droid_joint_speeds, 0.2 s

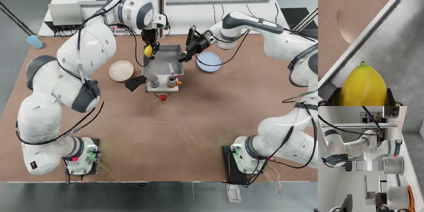R joints -38 70 80 -101 21 108 -16, 434 -99 352, -66 75 0, 3 2 -100, 32. L joints -63 41 36 -68 -24 102 20, 572 72 272, 0 -1 -100, -74 -67 1, 59. Camera -54 20 937, 35 1 -94, -1 -100 -1

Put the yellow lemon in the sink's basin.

[0.00, 0.00, 0.00, 0.00, 0.00, 0.00, 0.00, 0.62, 0.00, 0.00, -0.01, 0.00, 0.00, 0.01, -0.01, 0.78]
